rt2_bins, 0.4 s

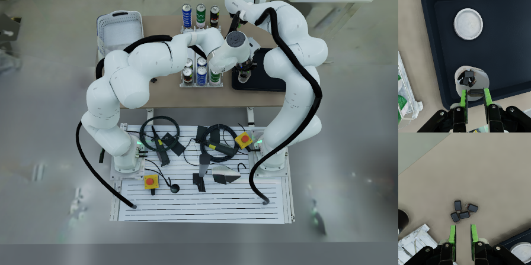R 662 -226 84, 0 0 -100, -57 -82 0, 21. L 352 -241 109, 15 -29 -94, -14 -95 27, 28. Camera -242 6 1151, 24 0 -97, -1 -100 0

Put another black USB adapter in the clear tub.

0 128 128 128 128 128 128 190 139 124 116 128 128 128 242
